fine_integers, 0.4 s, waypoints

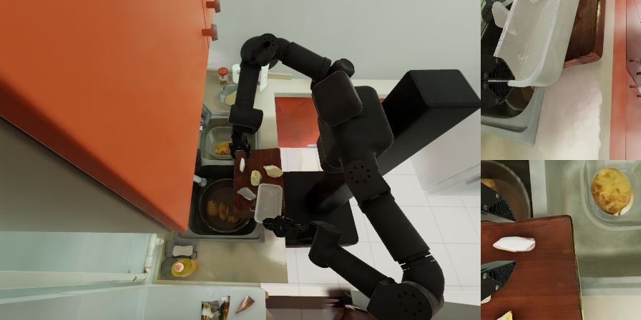R 368 -69 103, -5 2 -100, -100 6 5, 51. L 255 263 80, 50 -32 -80, 8 94 -32, 2. Camera 370 481 1120, 1 -46 -89, -100 -1 0
36782,-6929,10313,21354,-22671,-775,5107,25542,26290,7961,-177,25678,-4558,243

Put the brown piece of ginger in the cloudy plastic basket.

36744,-5248,10209,21691,-22354,-1346,5200,25559,26294,7973,-183,25685,-4557,0
